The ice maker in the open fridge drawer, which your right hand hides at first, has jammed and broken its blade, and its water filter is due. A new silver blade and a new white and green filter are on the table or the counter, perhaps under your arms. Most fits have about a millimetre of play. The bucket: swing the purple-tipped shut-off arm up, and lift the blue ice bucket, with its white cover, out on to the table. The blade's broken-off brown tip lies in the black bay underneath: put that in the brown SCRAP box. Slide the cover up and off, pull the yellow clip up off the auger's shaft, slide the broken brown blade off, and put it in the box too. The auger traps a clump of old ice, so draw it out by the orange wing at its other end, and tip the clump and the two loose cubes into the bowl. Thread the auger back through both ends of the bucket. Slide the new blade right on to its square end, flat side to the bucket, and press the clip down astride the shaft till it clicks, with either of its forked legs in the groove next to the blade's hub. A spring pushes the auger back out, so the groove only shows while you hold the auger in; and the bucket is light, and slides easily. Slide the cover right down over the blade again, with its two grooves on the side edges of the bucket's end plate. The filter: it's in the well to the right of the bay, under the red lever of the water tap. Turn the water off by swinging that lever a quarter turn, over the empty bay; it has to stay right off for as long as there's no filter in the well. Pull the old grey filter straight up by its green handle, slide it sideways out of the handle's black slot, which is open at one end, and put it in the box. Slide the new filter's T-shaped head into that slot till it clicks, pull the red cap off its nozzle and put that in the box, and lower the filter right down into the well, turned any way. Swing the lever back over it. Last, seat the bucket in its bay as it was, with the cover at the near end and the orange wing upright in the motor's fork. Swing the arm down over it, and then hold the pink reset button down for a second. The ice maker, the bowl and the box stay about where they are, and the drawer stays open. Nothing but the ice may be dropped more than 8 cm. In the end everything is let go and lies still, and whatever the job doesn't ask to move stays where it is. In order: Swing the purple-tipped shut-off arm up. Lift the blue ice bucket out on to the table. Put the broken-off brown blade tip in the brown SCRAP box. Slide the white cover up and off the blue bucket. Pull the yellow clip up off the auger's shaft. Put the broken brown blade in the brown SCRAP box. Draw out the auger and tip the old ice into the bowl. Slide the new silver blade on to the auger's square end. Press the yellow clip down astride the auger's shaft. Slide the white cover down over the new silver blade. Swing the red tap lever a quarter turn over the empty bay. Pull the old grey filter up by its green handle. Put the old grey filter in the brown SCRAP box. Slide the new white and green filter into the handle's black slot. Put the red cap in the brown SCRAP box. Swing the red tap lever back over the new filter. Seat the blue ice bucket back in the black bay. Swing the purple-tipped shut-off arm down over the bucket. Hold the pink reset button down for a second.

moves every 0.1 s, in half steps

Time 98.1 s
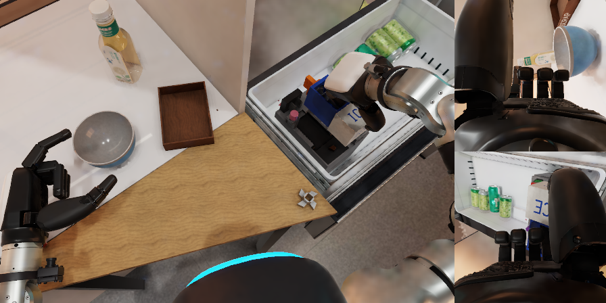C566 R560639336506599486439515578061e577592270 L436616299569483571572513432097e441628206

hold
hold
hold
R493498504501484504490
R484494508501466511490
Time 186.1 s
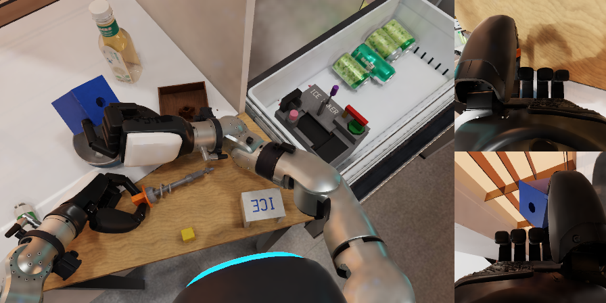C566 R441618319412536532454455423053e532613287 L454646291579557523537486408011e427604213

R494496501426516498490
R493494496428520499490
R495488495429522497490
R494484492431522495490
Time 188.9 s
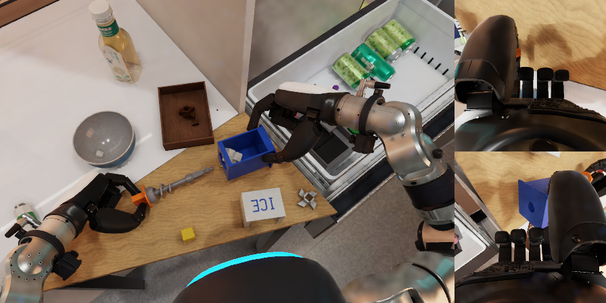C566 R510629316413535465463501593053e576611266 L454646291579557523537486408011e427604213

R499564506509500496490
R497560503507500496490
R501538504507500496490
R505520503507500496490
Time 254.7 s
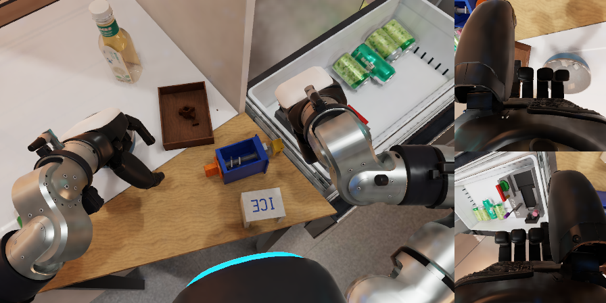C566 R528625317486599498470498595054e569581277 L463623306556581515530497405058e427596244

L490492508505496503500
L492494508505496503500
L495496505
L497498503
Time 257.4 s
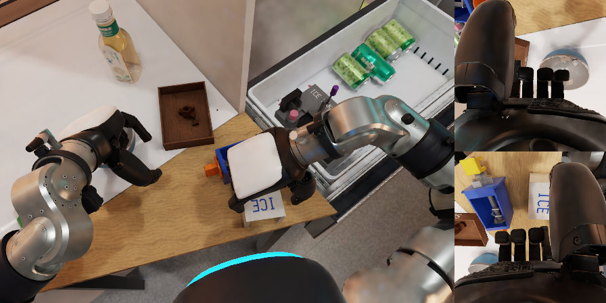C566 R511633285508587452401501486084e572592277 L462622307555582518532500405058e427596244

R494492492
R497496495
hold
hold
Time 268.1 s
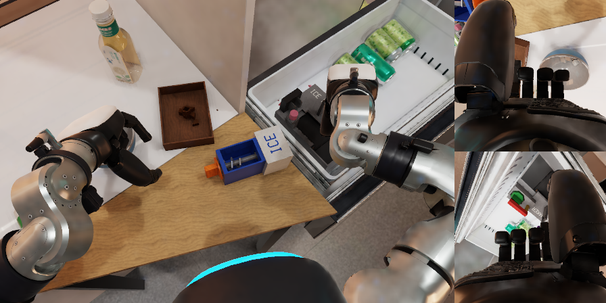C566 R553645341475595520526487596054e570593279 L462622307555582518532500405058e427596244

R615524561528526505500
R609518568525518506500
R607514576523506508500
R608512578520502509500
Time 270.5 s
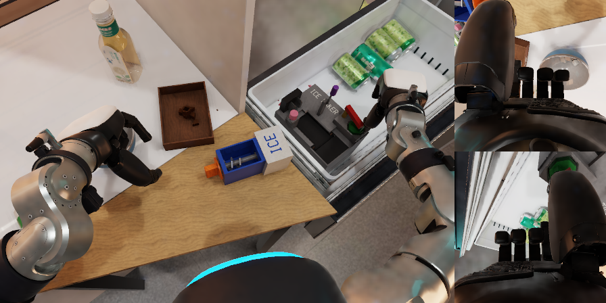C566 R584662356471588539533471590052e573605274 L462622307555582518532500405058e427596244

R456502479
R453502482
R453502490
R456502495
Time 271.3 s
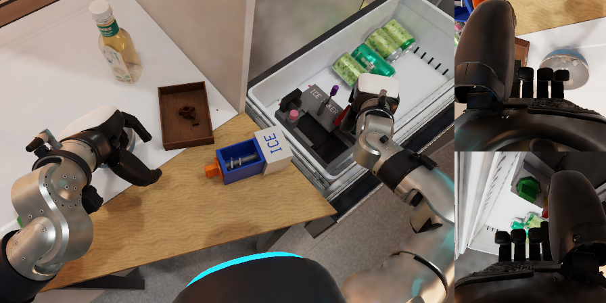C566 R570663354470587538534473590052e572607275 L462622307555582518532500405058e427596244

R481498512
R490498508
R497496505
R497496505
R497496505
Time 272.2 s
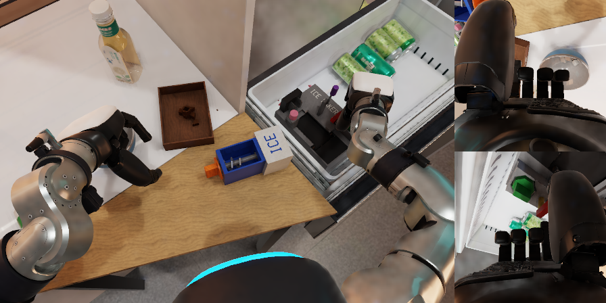C566 R568663355470588538534472590052e571607276 L462622307555582518532500405058e427596244

R497496503
R498498501
hold
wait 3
R500478498
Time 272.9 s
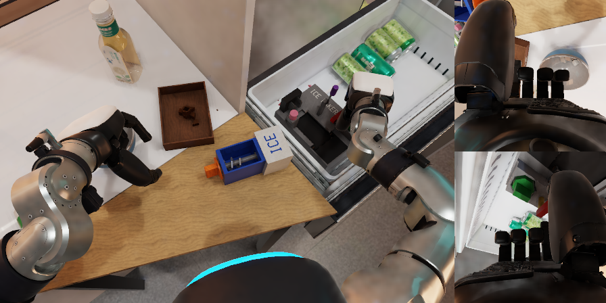C566 R568662355470587538533472590052e571607276 L462622307555582518532500405058e427596244

R504458493
R514454483495510505493
R527462474489524510493
R546504462479548519481
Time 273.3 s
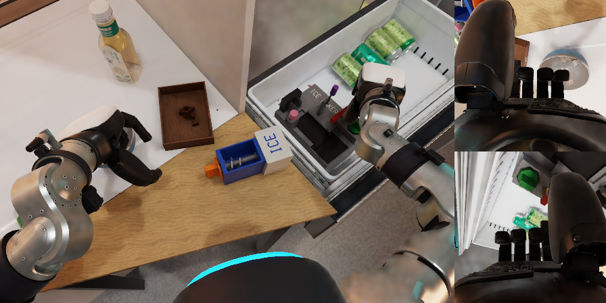C566 R570654354470587539540474588040e572603276 L462622307555582518532500405058e427596244

R561540453473562524485
R554570464472566528494
R545578478473566526500
R528570486479546519500
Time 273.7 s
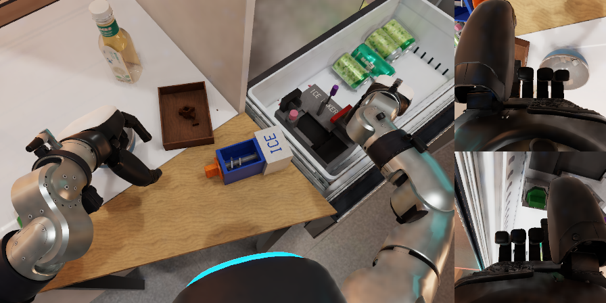C566 R576663351469587539570493571028e566606281 L462622307555582518532500405058e427596244

R529558482485528509500
R527548482492512500500
R509544488494504501500
R505534489494502499500
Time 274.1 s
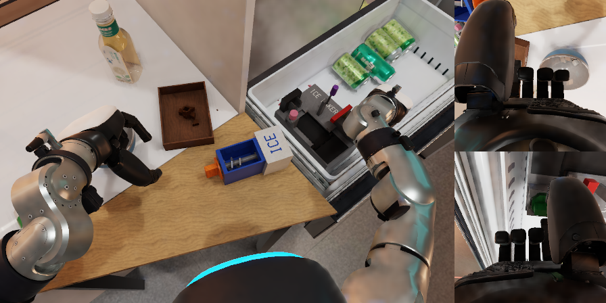C566 R578670351470587539575496566028e561609283 L462622307555582518532500405058e427596244

R507522487494502499500
R507514487494502499500
R505512487
R505512487494502499474
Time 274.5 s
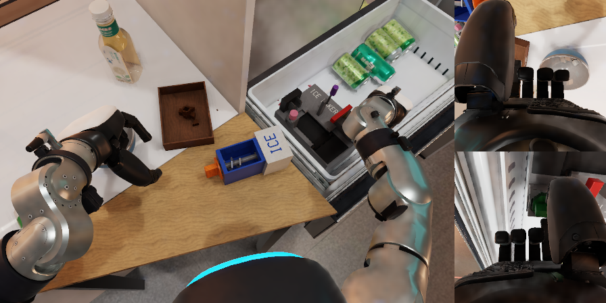C566 R579671351471587539576496565019e560609283 L462622307555582518532500405058e427596244

R503510488494500499474
R503510488494500499494
R502508490496500501494
R502508490496502501494
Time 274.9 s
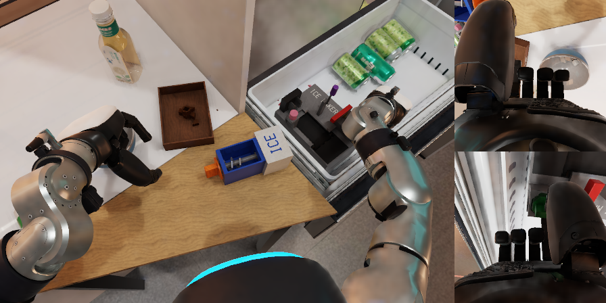C566 R579671351471588538575496566010e560609284 L462622307555582518532500405058e427596244

R502506490
R502506490
R500506492
R501506494
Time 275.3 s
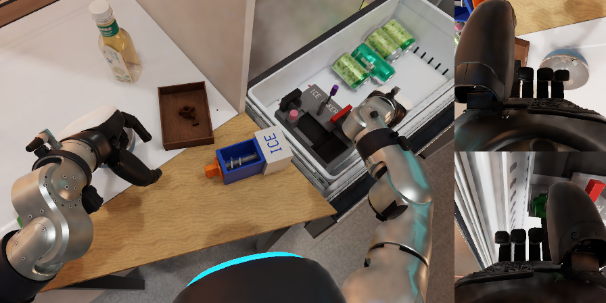C566 R579671350471588538575496566010e560609284 L462622307555582518532500405058e427596244

R501506494
R501506494
R501506494
R501506496
R501494494
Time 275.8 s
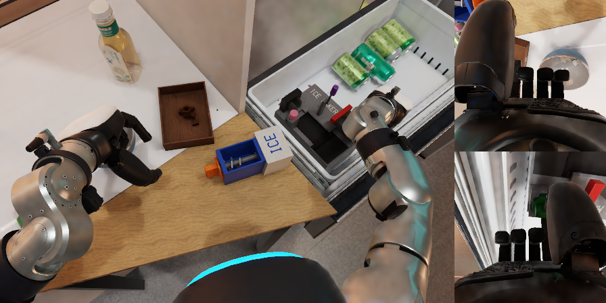C566 R579671350471588538575496566010e561609283 L462622307555582518532500405058e427596244

R501482494
R499468496
R504454499
R505442505
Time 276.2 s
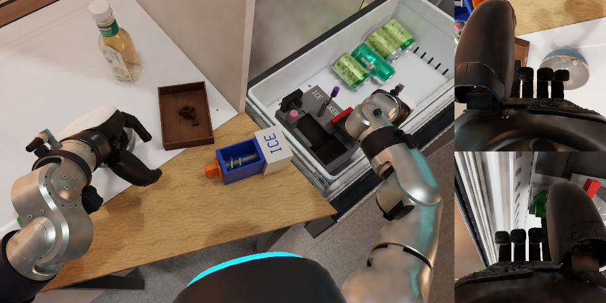C566 R579668348470589535576500565010e562607283 L462622307555582518532500405058e427596244

R504436509
R503430511505500497494
R503426511507500498494
R503422511507498498494
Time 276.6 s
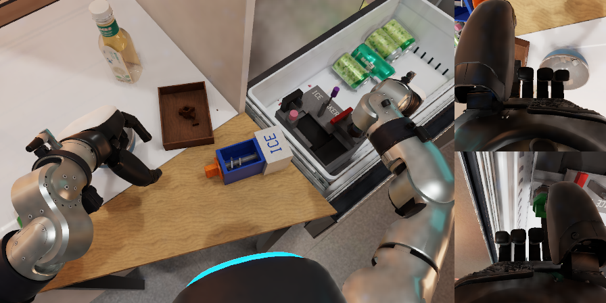C566 R579658348470589535576500565010e564601283 L462622307555582518532500405058e427596244

R503422511507498496494
R503422511505498495494
R505420514507498496494
R507442514507498496494
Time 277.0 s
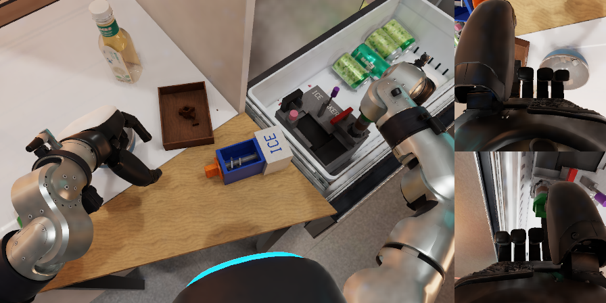C566 R579648347470589535576501564010e565596283 L462622307555582518532500405058e427596244

R507464512507498496494
R503478513507498496494
R502478517509498496494
R502478517509498496494
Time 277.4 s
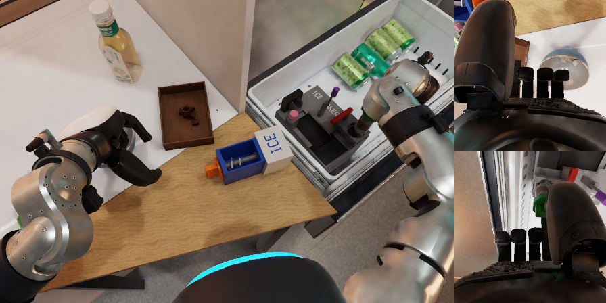C566 R579647347470589534577501564010e566595282 L462622307555582518532500405058e427596244

R502476517509498496494
R501480515507498498494
R501486511505498497494
R502494507
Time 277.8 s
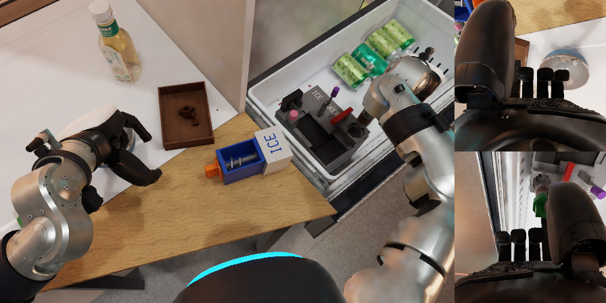C566 R579644349471589537576498565010e566594283 L462622307555582518532500405058e427596244

hold
hold
hold
hold
R496472499502498500494 L506488524526510502500
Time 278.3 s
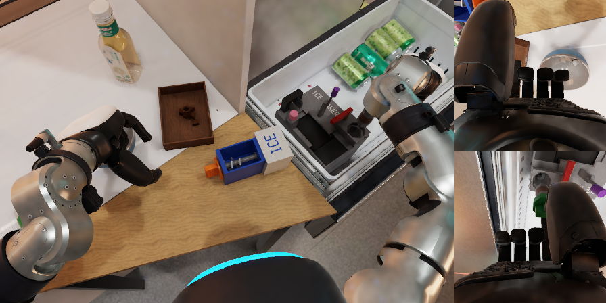C566 R579643349471588537576497565010e566594282 L462623307555582519532501405058e427597243

R492444500 L515478547554520507500
R455434491508482502494 L526462560578528511500
R418444482512466503494 L533442566590528512500
R383464483525452506494 L538432555594524513500
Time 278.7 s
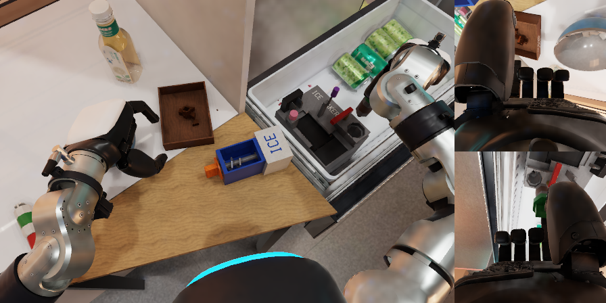C566 R572632349467586540568492573010e569590279 L465622315555572542520537409058e426607237

R355478493534444512494 L541430541594522511500
R355484493547442518494 L547432520594518511500
R361470497561440519494 L550432504594514511500
R375450488571440520494 L555436485592510512500
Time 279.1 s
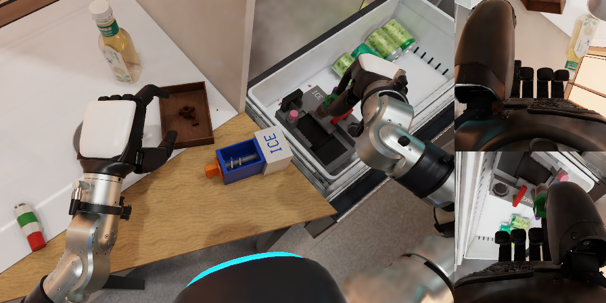C566 R553637346450576541545482588010e575597273 L470615319556549567512575435058e428616230

R381428483577440521494 L561442472588508511500
R391412467582440520494 L565448462586508511500
R396406454584438519494 L570450459586508511500
R406396438587440515494 L551472467555506509500
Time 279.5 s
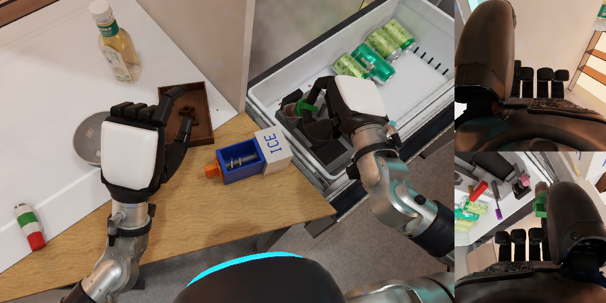C566 R535632337427551546517449584010e582608254 L480605315555509583504599487058e434626230

R406392423587442513494 L532492479523506506500
R403398408584444510494 L515500487504506501500
R399410399580448509494 L510500492
R391416414580452509494 L510500492
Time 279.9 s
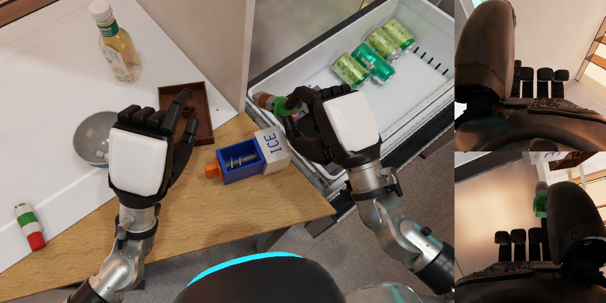C566 R520615323412525540499414551010e582613243 L481604313556505583502600493058e435627231

R387428431576458510494 L510500492
R383436457574466510494 L508500494
R381446473570470509494 L505500497
R421476485542482504494
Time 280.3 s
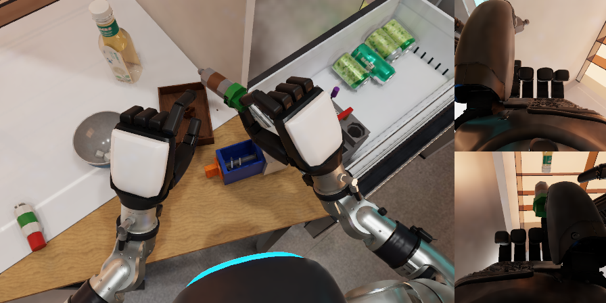C566 R499601317404503528498400505010e576623253 L482604313557504582502600493058e435627231

R464504487513492499494
R496512491
R501498494497498505494
R501494494496498507494
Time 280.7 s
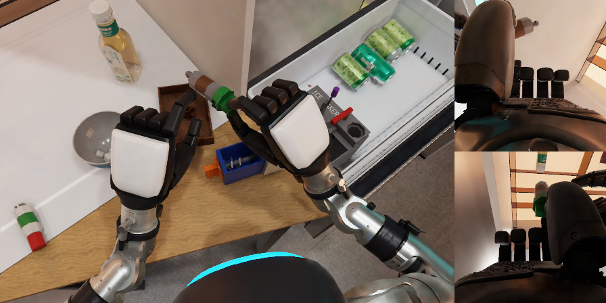C566 R496602316404505526495400501010e574625255 L482604313557504582503600493058e435627231

R501494494496498507494
R501494494497498505494
R501496496
hold
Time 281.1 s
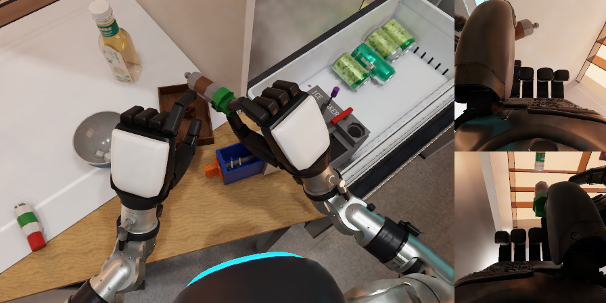C566 R497602315403503526497400502010e574625255 L482604313557504582503600493058e435627231

hold
hold
hold
L510502519496498499500
L522502536492498500500
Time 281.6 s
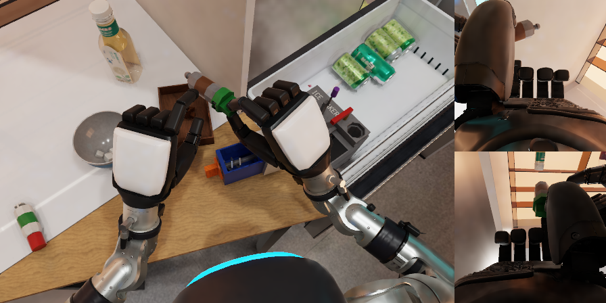C566 R497602315403503525498400502010e574625255 L484604314558505581504600492058e436628232

L527506548492496500500
L523510549491496504500
L519512542493496502500
L516508535
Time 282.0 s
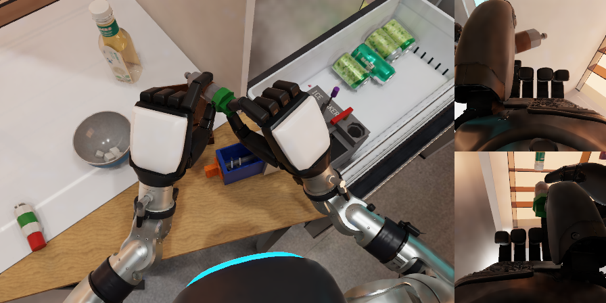C566 R497602315403503525498400502010e574625255 L489605321558508581505599487058e439630240

L509506523
L501502511
L499500504
L500496502
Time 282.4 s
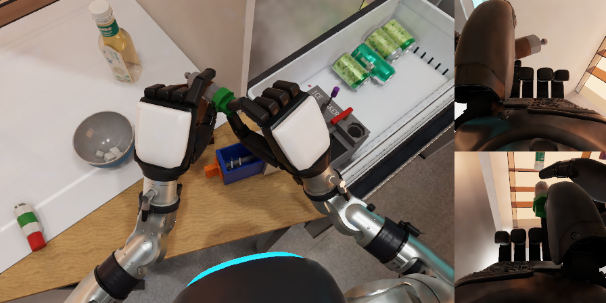C566 R497602315403503525498400502010e574625255 L489606323557509582505599486058e441631242

L500496502503498505460
L500494502503498503460
L498496501501500502483
L500498502501500502491
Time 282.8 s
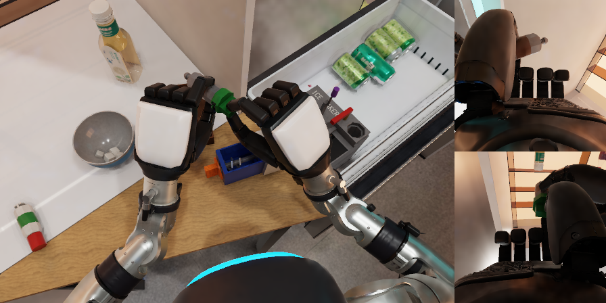C566 R497602315403503525498400502010e574625255 L489605324556509582504599487029e441631242

L498498501502500500491
L498500501500500500491
hold
hold
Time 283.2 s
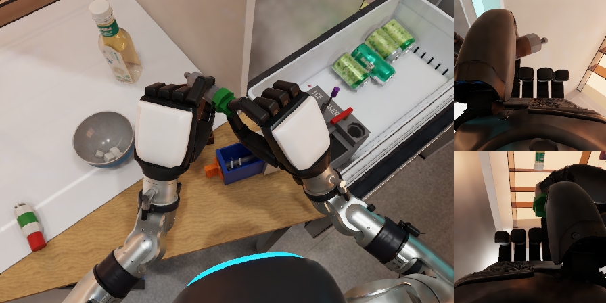C566 R497602315403503525498400502010e574625255 L489605324557509582503599487029e441630242

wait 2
L495500495500496498490
L490498489502494499490
L484498482
L481496479
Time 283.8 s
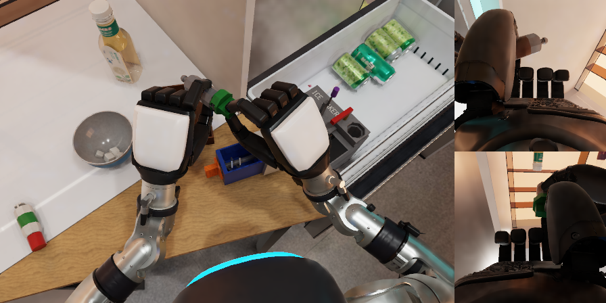C566 R496602315403503524497400502010e574625255 L488605322555508583504599487029e440630240

R503498505 L477496476
R503498503 L479496476
L477496476
L479496476
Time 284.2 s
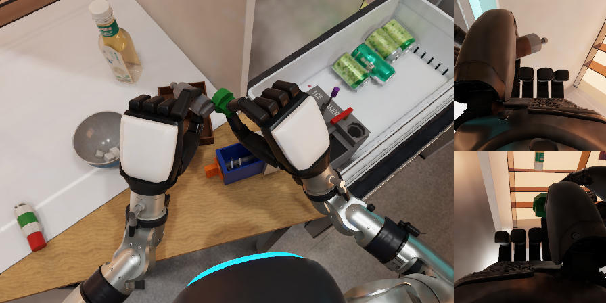C566 R497602315403503526498400502010e574625255 L483605318554509584503599488029e437629235

L485498484
R497504497 L496494491
R497506497 L504490493
R497506497 L503494495
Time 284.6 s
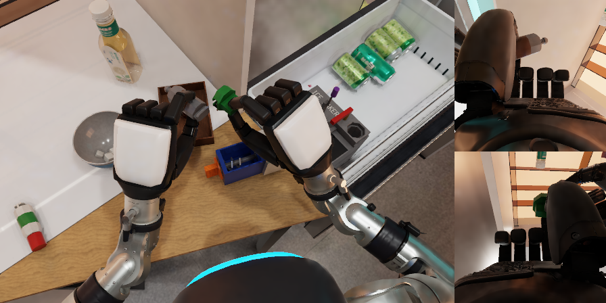C566 R497601315404502526498400501010e574625255 L482605317554509584504599487029e436628233

R497504497 L501494494
R498504500 L501496496
L501496496
hold
